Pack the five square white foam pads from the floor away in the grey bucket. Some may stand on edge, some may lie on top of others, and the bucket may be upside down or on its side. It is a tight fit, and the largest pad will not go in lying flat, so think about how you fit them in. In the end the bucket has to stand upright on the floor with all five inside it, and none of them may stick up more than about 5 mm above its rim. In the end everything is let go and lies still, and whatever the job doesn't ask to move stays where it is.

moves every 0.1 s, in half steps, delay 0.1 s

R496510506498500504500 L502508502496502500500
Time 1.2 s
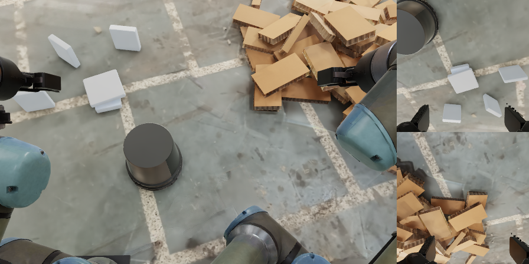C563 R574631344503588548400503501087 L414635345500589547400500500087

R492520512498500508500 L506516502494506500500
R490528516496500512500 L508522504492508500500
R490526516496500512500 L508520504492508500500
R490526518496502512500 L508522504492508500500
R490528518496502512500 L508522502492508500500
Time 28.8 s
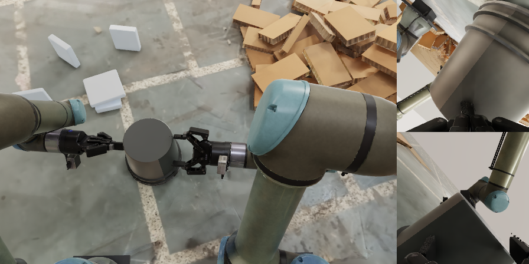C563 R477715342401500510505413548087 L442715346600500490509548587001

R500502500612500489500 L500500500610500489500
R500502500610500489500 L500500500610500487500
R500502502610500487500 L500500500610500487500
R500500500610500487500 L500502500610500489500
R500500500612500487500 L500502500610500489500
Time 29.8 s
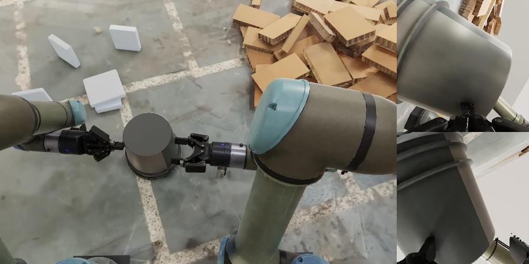C563 R476715342401500510490473404087 L442715346600500490503404527001

R500500500562500494500 L498500502562500494500
R500500500528500498500 L500500500528500498500
R500500500512500498500 L500500500512500500500
hold
hold
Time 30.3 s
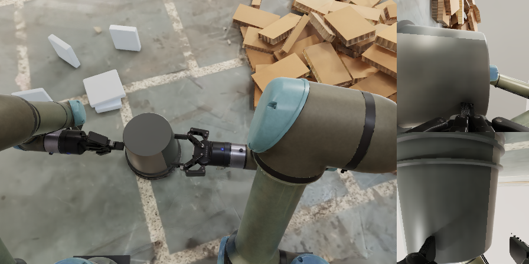C563 R476715342401500510490500401087 L442715346600500490500400500001

hold
hold
R502506502500500496500 L494500504514504504540
R506514506498498490500 L490502506528508508540
R508518508498498486500 L486502506540510510540
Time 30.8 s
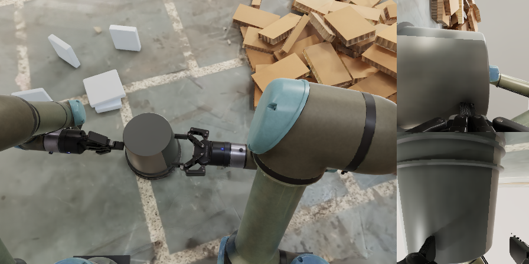C563 R477716343401503510490500400087 L441715347599503488502400492015

R508518508498498484500 L486502506540510510540
R506516508500498486500 L486502506540510510540
R506516510498498486500 L488504506538510510540
R506516510498498486500 L490504504538510510532
R506518508498498486500 L492504504540510510519
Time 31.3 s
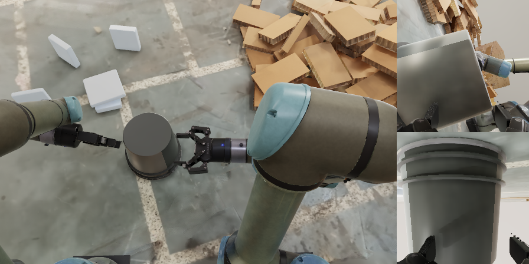C563 R478720345401515508492500400087 L438716348597516483508408461082

R506520508500496486500 L494504506540510512505
R506520508500496486500 L496504506540510512500
R506522508498498486500 L500504506538512510500
R506522510498498486500 L502504506538512510500
R504526508498498486500 L504506506540512510500
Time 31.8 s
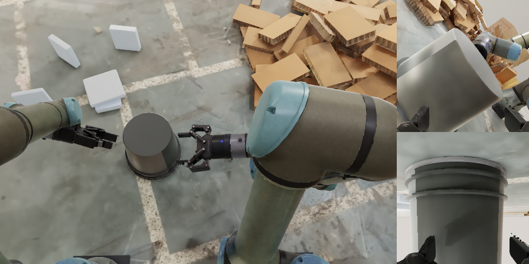C563 R480724347404526506494500400087 L437717350594529482510426433087

R502526510500496484500 L504506506540510512500
R502528510500498484500 L506506504540510510500
R502528512500498486500 L506506506538510510500
R502530510498498486500 L508506506538510510500
R500530510498498488500 L508506506536510510500
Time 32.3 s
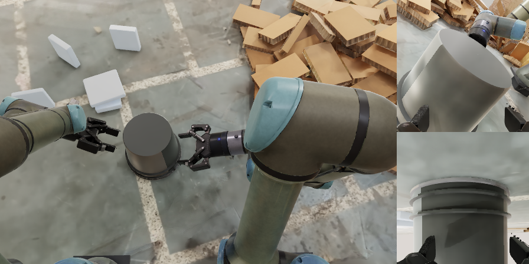C563 R480731349407537504496501400087 L439718351590542486509452413087

R500522508500498490500 L506504502526506508500
R500520508500498492500 L504504502520506506500
R500520508500498492500 L504502502520506506500
R498522508500498492500 L506504504522506506500
R498518506500500494500 L504502502518504504500
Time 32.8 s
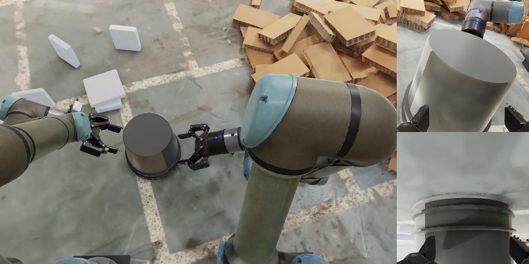C563 R480735350410543502498500400087 L440719352587549490507469405087

R498516506500500494500 L504504502514504504500
R500516504 L502502502514504504500
R500516504500498494500 L504502502514504504500
R500514504 L502502502514504504500
R500512506500498494500 L504502502512504504500
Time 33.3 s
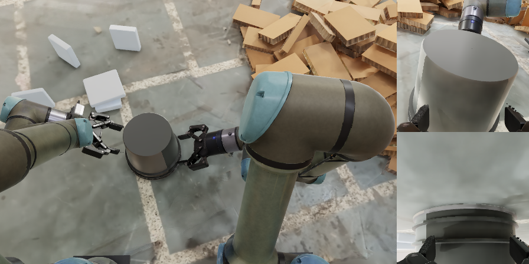C563 R480739351412547501499500400087 L441719352585553494505481402087

R500512504 L502502502510504502500
R500510504 L502502502508502502500
R500510504500500498500 L500502502508502502500
R500508504 L502502500508502502500
R500508504500500496500 L502502500506502502500
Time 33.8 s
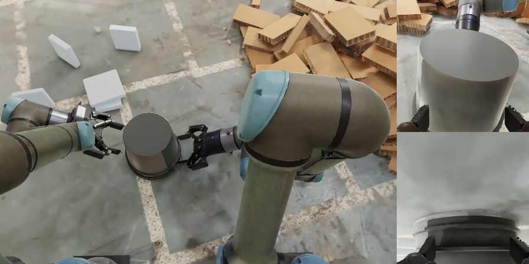C563 R480741352413549501499500400087 L441720353584555496503489401087

R500506504 L502502500506502502500
R500506504 L500502502506502502500
R500506502500500498500 L502500502506502502500
R500506502 L502502502506502502500
R500506502
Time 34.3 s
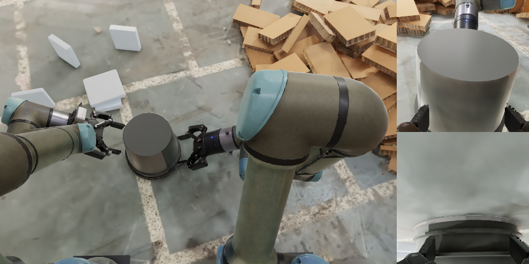C563 R480743352414551501499500400087 L442720353583556498502493400087

R500506504500500498500 L500502500506500502500
R498506504
R500506504 L502502500506502502500
R500506502500500498500
R500506504 L502502502506502502500
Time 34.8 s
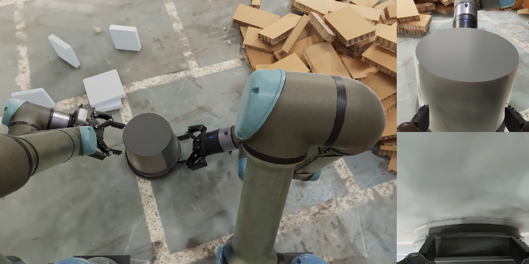C563 R479744352414552500500500400087 L442720353582557499501497400087

R500506504500500496500 L500500502506502502500
R500504502 L500500500
hold
hold
hold
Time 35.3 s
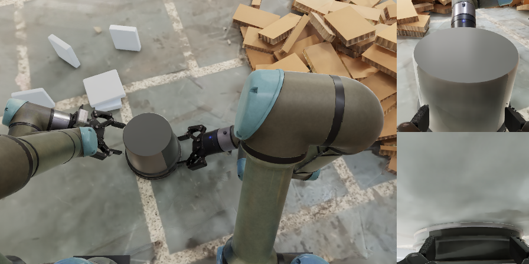C563 R479745353415553500500500400087 L442720353582557500500500400087

hold
R500502502 L512502500
R498504502 L524500500
R498504502 L534500500
L522502498
L516492500
R502500500 L514484500
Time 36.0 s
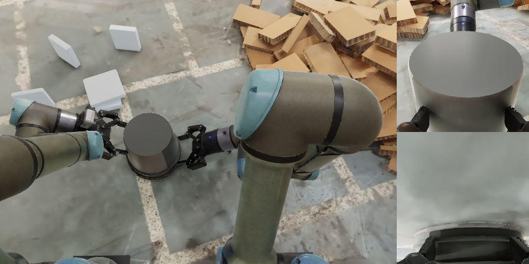C563 R479745353415553500500500400087 L447720353582558500500500400087

R504498500 L518478500
R506498500 L520478500
R506496500 L522476500
R506496500 L524476500
R506496500 L524476500
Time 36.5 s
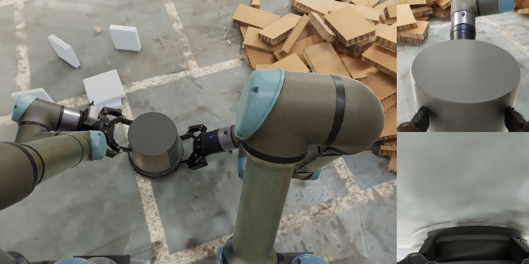C563 R480745353415553500500500400087 L452715353582558500500500400087

R504498500 L516484500
R504498500 L516484500
R504498498 L518484500
R506498498 L526480500
R506498498 L526480500
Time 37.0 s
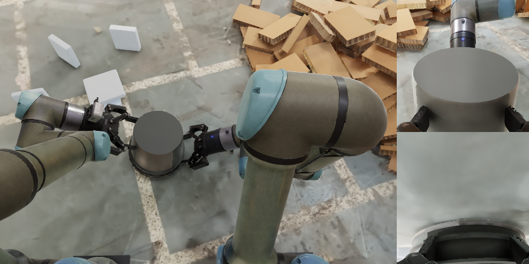C563 R481744353415553500500500400087 L456710353582558500500500400087

R506498500 L518486500
R516476500 L528480500
R528456500 L542474500
R526456500 L540476500
R516476500 L524488500
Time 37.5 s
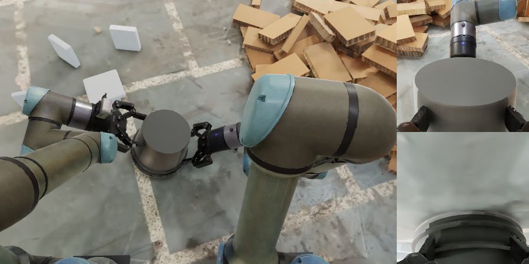C563 R485738353415553500500500400087 L464705353582558500500500400087

R508488500 L510496500
R508490500 L510496500
R506490500 L508496500
R506492500 L508496500
R506492500 L508496500
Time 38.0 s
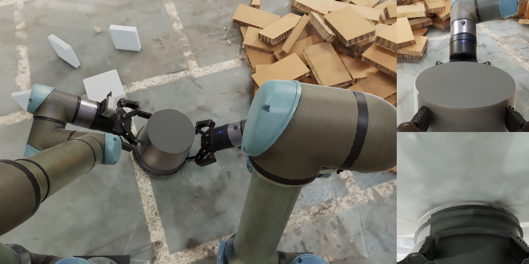C563 R486736353415553500500500400087 L466705353582558500500500400087

R506492500 L506498500
R506492500 L506498500
R504494500 L504498500
R504494500 L504498500
R504496500 L504498500
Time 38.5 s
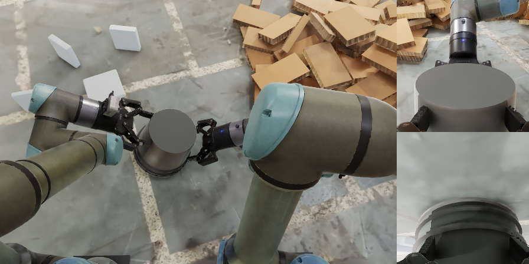C563 R488735353415553500500500400087 L467704353582558500500500400087

R504494500 L506498500
R504496500 L504498500
R504494500 L504498500
R504494500 L504498500
R504494500 L506498500
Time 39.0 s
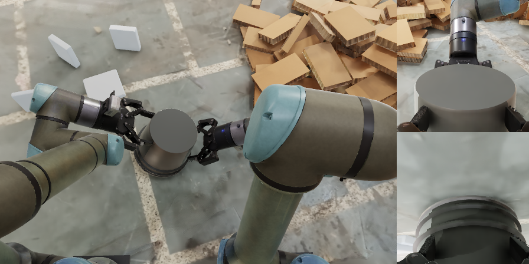C563 R488734353415553500500500400087 L468703353582558500500500400087

R504494500 L504500500
R504494500 L504500500
R502494500 L504500500
hold
hold
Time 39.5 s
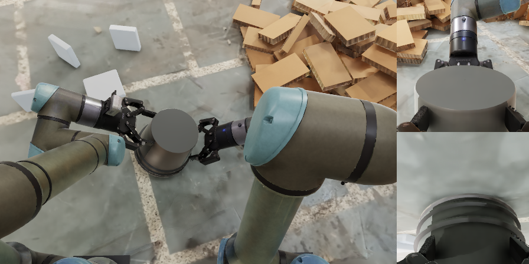C563 R489733353415553500500500400087 L469703353582557500500500400087

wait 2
R504500502 L512496500
R510500502 L522492500
R512502502 L528490500
R508500500 L518496500
R508502502 L516496500
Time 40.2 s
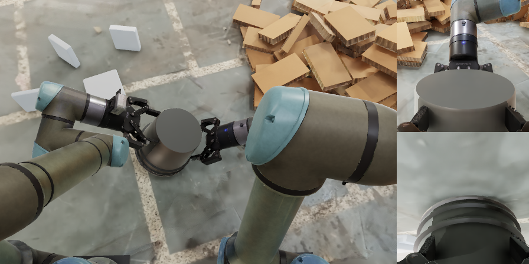C563 R491733353415553500500500400087 L473701353582557500500500400087

R508502500 L516496500
R510502500 L520496500
R508502500 L518496500
R508502500 L516496500
R506502500 L514498500
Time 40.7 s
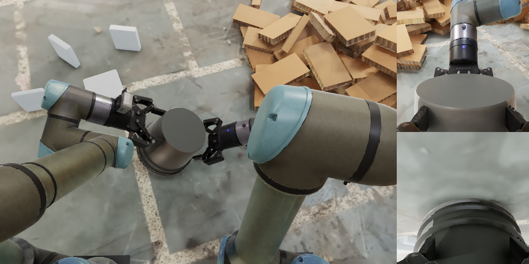C563 R492734353415553500500500400087 L477700353582557500500500400087

R506502500 L512498500
L508498500
R504502500 L508498500
R504502500 L508498500
R506502500 L510498500
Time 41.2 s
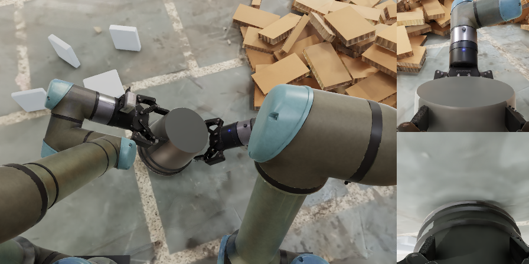C563 R493734353415553500500500400087 L479700353582558500500500400087

R506502500 L508500500
R506502500 L508500500
R504502502 L506500500
R504502500 L506500500
R504502500 L506500500
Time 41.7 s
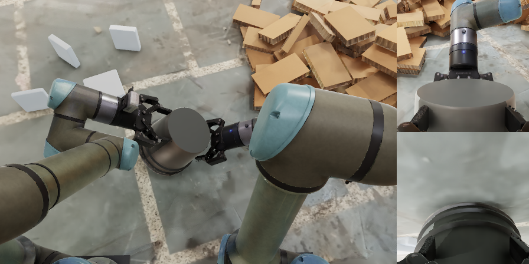C563 R494734353415553500500500400087 L481699353582557500500500400087

R504502500 L506500500
L506500502
R504502500 L506500502
R504502500 L506500502
R504502500 L506500500
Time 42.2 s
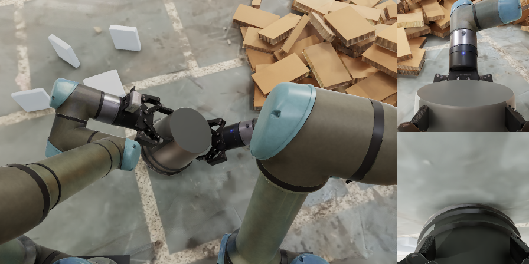C563 R495735353415553500500500400087 L482699353582558500500500400087

R504502500 L504500500
R504502500 L506500502
R504502500 L504500502
L504500502
hold
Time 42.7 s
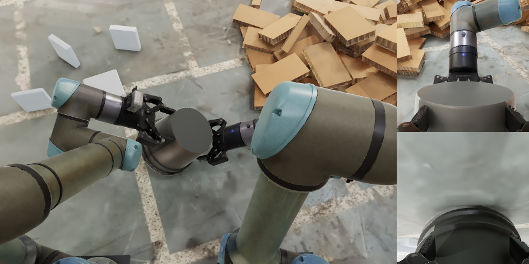C563 R496735353415553500500500400087 L483699353582558500500500400087

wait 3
R508492500 L504500500
R518484500 L508500500
R524476502 L510500500
R524476502 L510500500
R522476502 L508498500
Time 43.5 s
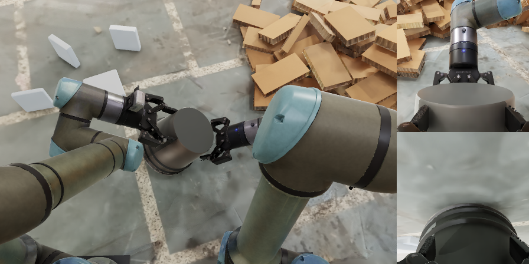C563 R499732353415553500500500400087 L485698353582557500500500400087

R524478500 L512498500
R526478500 L516498500
R526480500 L522496500
R524482502 L520498500
R520492502 L524498500
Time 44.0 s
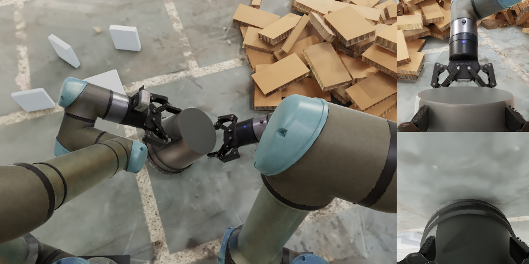C563 R505727353415553500500500400087 L488698353582558500500500400087

R518500502 L528498502
R516506500 L532498502
R516510500 L532500502
R516510500 L532500500
R514512500 L532500500
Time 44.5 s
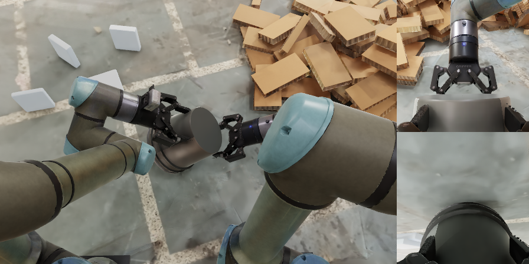C563 R508728353415553500500500400087 L495698353582558500500500400087

R512510500 L508498504
R510508500 L486498508
R510506500 L470494512
R510506500 L470492512
R510508500 L470490512
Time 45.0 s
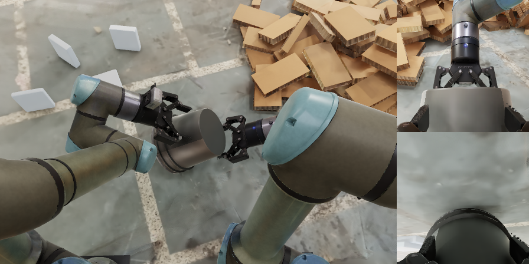C563 R511730353415553500500500400087 L494697355582558500500500400087

R508506500 L472492510
R508508500 L472494510
R508508500 L472498512
R510510502 L470498514
R508508502 L470498514
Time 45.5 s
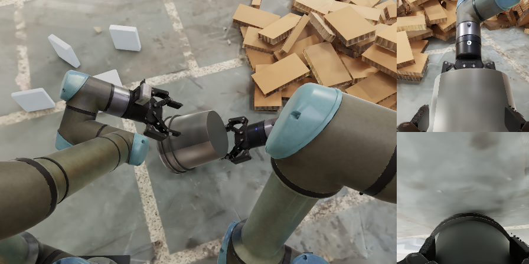C563 R513732353415553500500500400087 L487697358582558500500500400087

R510510502 L470500512
R508508500 L474500512
R510510500 L474502512
R508510500 L472504514
R510514500 L470504514
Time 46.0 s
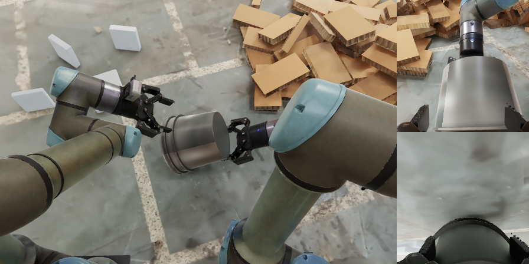C563 R515734353415553500500500400087 L481697360582558500500500400087

R510512502 L474504514
R510512502 L476504512
R508508502 L478504512
R506508500 L482502510
R504506500 L484502510
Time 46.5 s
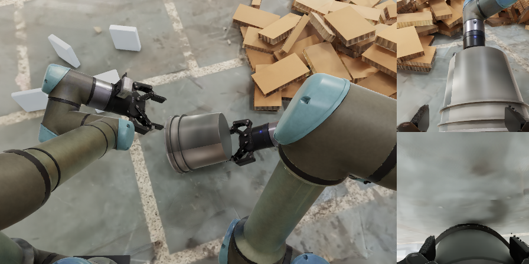C563 R517737353415553500500500400087 L475698363582558500500500400087

R504508500 L484504508
R504506500 L484504508
R504506500 L486504506
R502504500 L488502506
R502504502 L490502506
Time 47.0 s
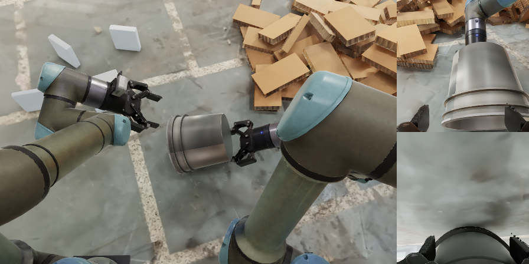C563 R518738353415553500500500400087 L472699365582558500500500400087

R502504502 L490500506
R502504500 L492502504
R502504500 L492502504
L492502504
R502502500 L492500504
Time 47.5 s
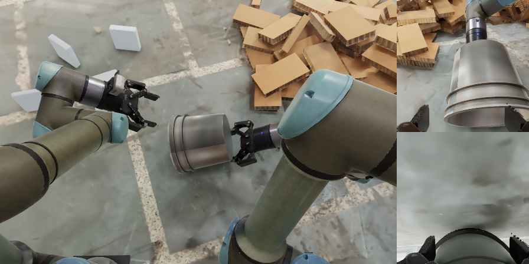C563 R518739353415553500500500400087 L470699366582558500500500400087

R502502500 L494500504
L496500502
R500502500 L494502502
R502502500 L494502502
L494500504
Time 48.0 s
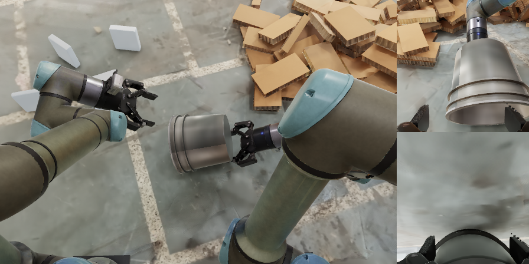C563 R518739353415553500500500400087 L469700366582558500500500400087

R502504500 L496500504
L494500504
L494502502
R502502500 L494500502
L496500502
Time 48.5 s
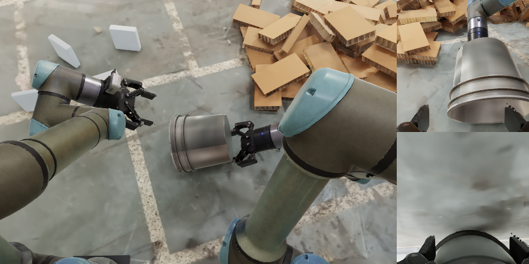C563 R519740353415553500500500400087 L468700367582558500500500400087

L496500502
hold
hold
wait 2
L504510506500500496500
L518536520500502492500
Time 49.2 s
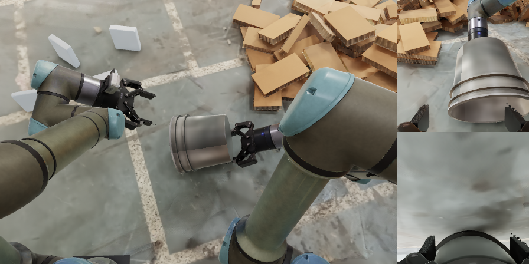C563 R519740353415553500500500400087 L467700368582557500500500400087

L536570534502504486500
L550598536502508482500
L550610524502508480500
L542600512500508482500
L528570502500506486500
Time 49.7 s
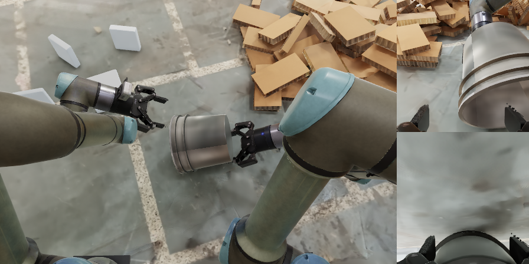C563 R519740353415553500500500400087 L477720374589546496495502400087

L514532500500502494500
L504508500
hold
hold
hold
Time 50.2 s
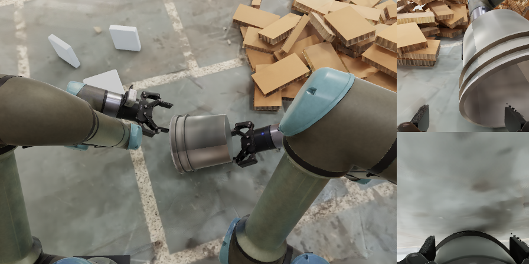C563 R519740353415553500500500400087 L478725374590543495494502400087

L512502498
L524504500
L522506498
L522506500500500500460
L526506500500500500460
L524506500500500500460
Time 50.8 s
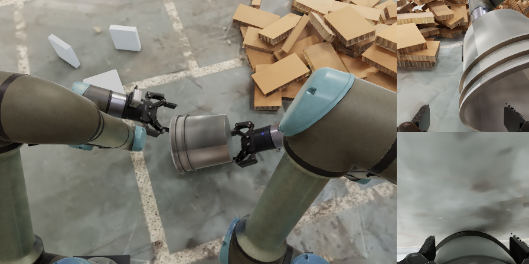C563 R519740353415553500500500400087 L483725374590543496494502400077

L522506500500500500460
L524506502500500498460
L522506502500500500460
L522506502500500500471
L526506500500500500488
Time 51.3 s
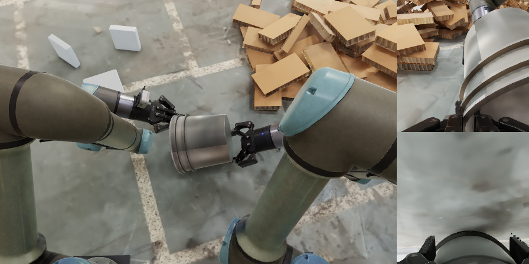C563 R519740353415553500500500400087 L488726374590543496494502400006

L524504500500500498494
L514504496498502500495
R500500500 L500500500500500500500
R500500500500500500500 L500500500
R500498500 L494500502500500500514
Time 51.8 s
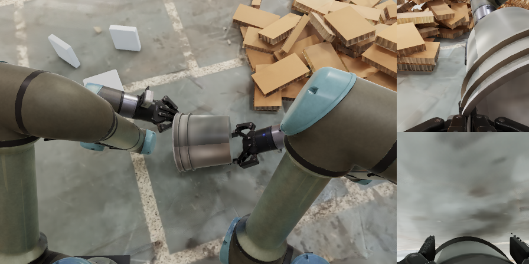C563 R521741352416554500500500400087 L490727375590543496494502400005

R496498502
hold
L500498500500500500489
L500498500500500500486
L500498500500500500487
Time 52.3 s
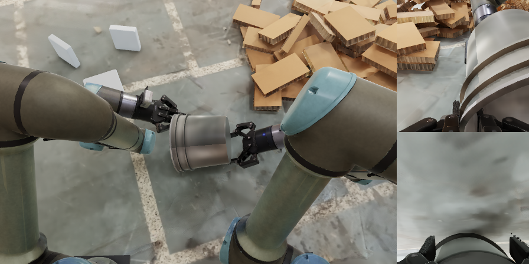C563 R520741352416554500500500400087 L490727375590543496494502400007

hold
hold
hold
R506500498 L496488502500500508493
R512500498 L494478502500500516493
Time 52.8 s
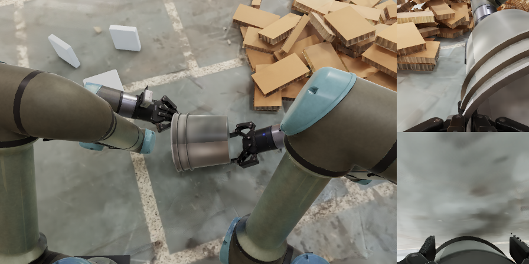C563 R520741352416554500500500400087 L489726375590544496494502400006

R518500500 L494470504502500522493
R518500502 L494472502502500520493
R524496502 L496476502502500518493
R530494502 L496482502500500516493
R536492502 L496484504500500516493
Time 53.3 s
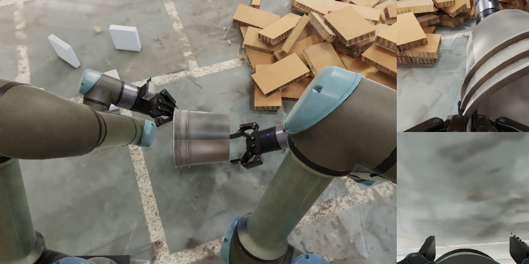C563 R525740352416554500500500400087 L488720375582558496494502400006

R536492502 L496484506500500516493
R534490502 L496482506500500516493
R530492502 L498486504500500512493
R526486500 L498486506502500512493
R526482498 L498490506502500512493
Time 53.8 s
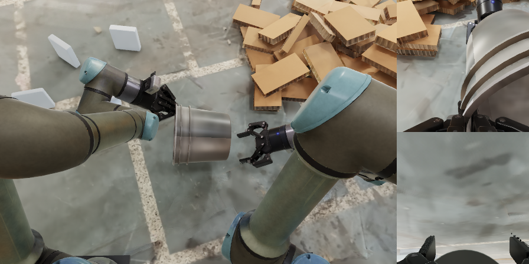C563 R531738352416553500500500400087 L487717376575566496494501400006

R526476498 L498488508502500514493
R526476498 L496488508500500512493
R524474498 L498488508500500514493
R524476498 L496488506500500514493
R520480498 L498490506500502512493
